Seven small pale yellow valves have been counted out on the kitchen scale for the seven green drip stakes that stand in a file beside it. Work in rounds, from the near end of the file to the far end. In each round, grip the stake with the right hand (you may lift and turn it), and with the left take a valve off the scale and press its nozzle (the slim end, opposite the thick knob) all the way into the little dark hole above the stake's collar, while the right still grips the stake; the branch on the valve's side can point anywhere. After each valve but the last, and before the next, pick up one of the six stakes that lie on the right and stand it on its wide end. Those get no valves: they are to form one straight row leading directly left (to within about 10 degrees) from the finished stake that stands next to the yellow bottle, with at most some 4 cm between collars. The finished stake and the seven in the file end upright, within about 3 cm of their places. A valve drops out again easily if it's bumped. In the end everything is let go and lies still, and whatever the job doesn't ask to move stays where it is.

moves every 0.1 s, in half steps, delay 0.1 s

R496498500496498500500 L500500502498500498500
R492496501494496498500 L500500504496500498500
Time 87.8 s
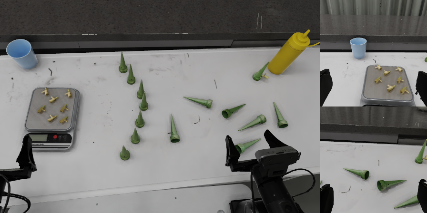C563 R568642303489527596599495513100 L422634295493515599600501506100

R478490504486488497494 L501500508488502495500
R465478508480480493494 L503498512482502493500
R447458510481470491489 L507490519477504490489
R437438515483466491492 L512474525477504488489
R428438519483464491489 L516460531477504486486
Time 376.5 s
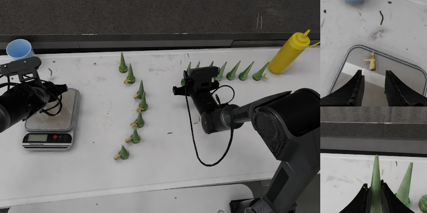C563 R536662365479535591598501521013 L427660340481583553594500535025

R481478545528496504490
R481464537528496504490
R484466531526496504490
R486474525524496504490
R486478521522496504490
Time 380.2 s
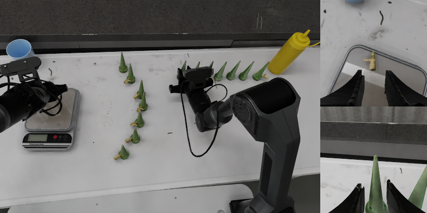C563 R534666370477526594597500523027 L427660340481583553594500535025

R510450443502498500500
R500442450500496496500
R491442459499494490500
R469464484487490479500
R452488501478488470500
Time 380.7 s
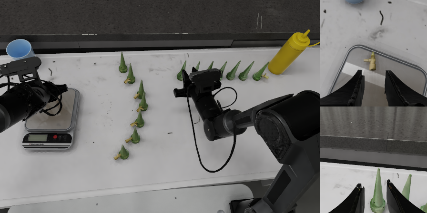C563 R534653361475524594596498526027 L427660340481583553594500535025

R437502515470484466500
R428502525468480468500
R426502527466476469500
R426502525464472471500
R424502521464468475500
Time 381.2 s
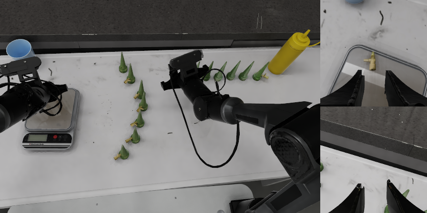C563 R522650364471545584591485540027 L427660340481583553594500535025

R424502519463466479500
R427508515463462481500
R431514513463460483500
R435516511465456487500
R435512509467456492500
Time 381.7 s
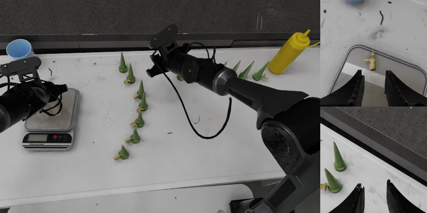C563 R507647370459564565576484563027 L427660340481583553594500535025

R435514505470452496500
R436514501470450498500
R438516497472448500500
R438514494474446502500
R443512488477446506500
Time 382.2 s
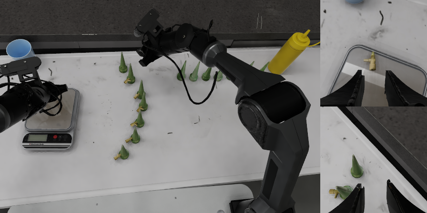C563 R496649375446573542553491584027 L427660340481583553594500535025

R447508482481450509500
R456502477483460509500
R460496475485464511500
R462490473487466511500
R464488471489466511500
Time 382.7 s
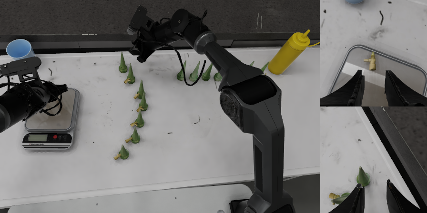C563 R490653378438574525532495595027 L427660340481583553594500535025

R466486469489468513500
R470484468487474511500
R470482468489474513500
R468480468489472513500
R472480466489474513500
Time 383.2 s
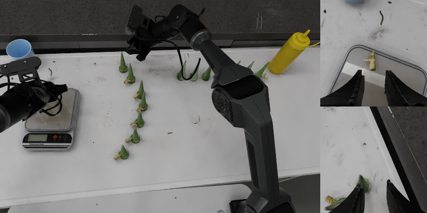C563 R487654380434573517520494598027 L427660340481583553594500535025

R477478462487480511500
R483476461487484511500
R483474461487486511500
R483474461487486511500
R483474461487488509500
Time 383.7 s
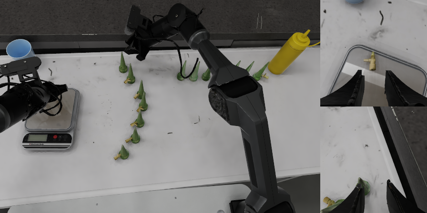C563 R485654380433572514515495599027 L427660340481583553594500535025

R486478467489490509500
R490482473492492505500
R493484481496494504500
R497488488
R498492494
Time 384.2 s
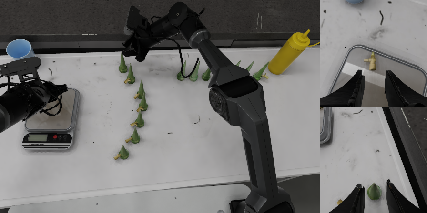C563 R484652376429570508511500599027 L427660340481583553594500535025

hold
R500504498
R500508498
R500508498
R500506498
R500506498
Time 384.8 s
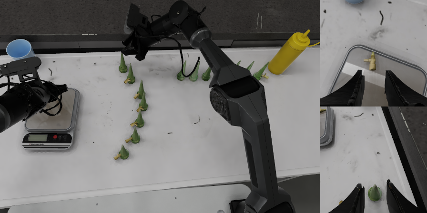C563 R484651376429570508510500599027 L427660340481583553594500535025

hold
hold
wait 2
R496510502 L498504502
R494522504 L496508504
R490540505 L493520510
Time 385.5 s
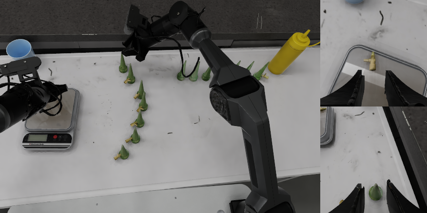C563 R484651375429570507510500599027 L427660340481583553594500534025

R488554505 L491528513498498500500
R490552505 L491524511
R490548503 L491520511
R492540503 L491514513
R490536503 L493514516
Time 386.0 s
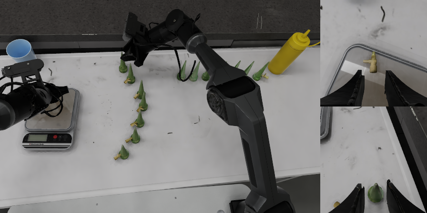C563 R482659376429570507510500600027 L426665341480583552594501534025

R492534503 L493510514
R494526504 L493506512
R494524502 L493502512
R494524502 L493502510
R494526502 L493502510
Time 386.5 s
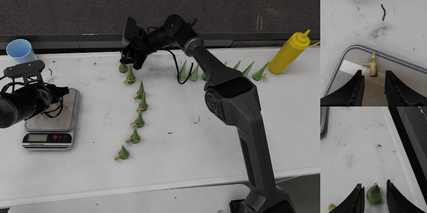C563 R481663376429570507510500600027 L426668342481583552594501534025

R494528502 L493502510
R496524500 L493500510
R496518500 L495498508
R498512500 L493498508
R498510500 L493498508
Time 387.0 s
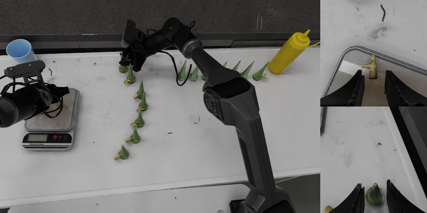C563 R481665376429570508510500599027 L426668343481583552594501534025

R498510500 L496498506
R498510500 L496498504
R498510500 L496498502
R498506500
hold
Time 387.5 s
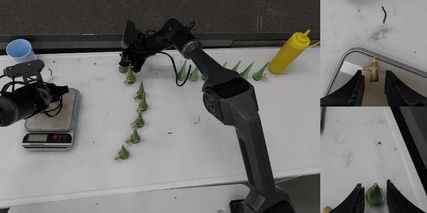C563 R481667376429570507510500599027 L425668343481583552594500535025

hold
hold
hold
R500498500502500502473 L502500502502500500475
R500498500502500502473 L502500500500500500475
R500498500500500500486 L502500500500500500488
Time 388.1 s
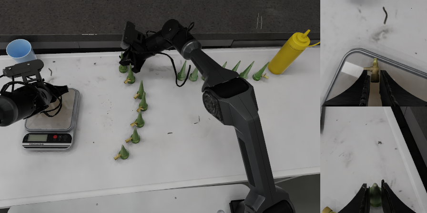C563 R480667376429570507510500599014 L425668344480583552594500535010

R502498500500500500488 L502500500500500500494
R502498500500500500488 L500500500500500500494
R502498500500500500488 L500500500500500500494
L500494500
R502498500 L500488500
R502494500 L504472500500502500493
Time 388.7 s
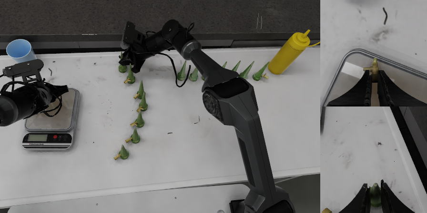C563 R480667376428569508510500599013 L425668344480583552594500535007

R502492498 L504458500500504502493
R502484498 L512450505496510502493
R500478498 L520450507494514502493
R498468498 L529458510492522497493
R496460500502500500490 L535462511492526495493
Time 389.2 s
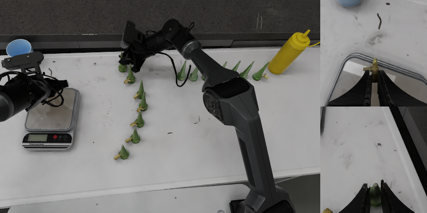C563 R480666376428569508511500599013 L427662345482585550595502531007

R490448497506500502490 L539466511493528491493
R484440495508502503490 L539466513493528489493
R476438492508502505490 L537472515493530485493
R473446488506502504490 L539478517493532483493
R469462488506504504490 L539488519495532482493
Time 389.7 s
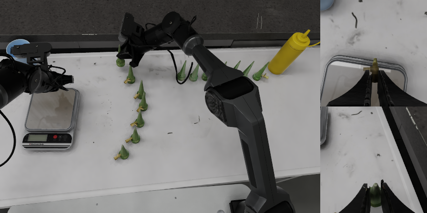C563 R478657375427568510511498599013 L434657347497590544599498512007

R467472490504506504490 L541494519495532480493
R463488491502508502490 L541496519500532476493
R458500493500508502490 L543496519502534472493
R456512493500510502490 L543494521506532468493
R456522493500508502490 L543492521508532467493
